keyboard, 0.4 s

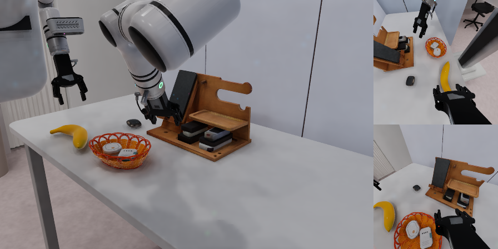R -55 265 731, 14 76 63, 98 0 -21, 56. L -347 253 892, 26 91 -33, -79 0 -61, 61. Camera 371, 0 35 94, 100 0 0

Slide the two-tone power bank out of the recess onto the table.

R> d53 r1 w12 e16 x1
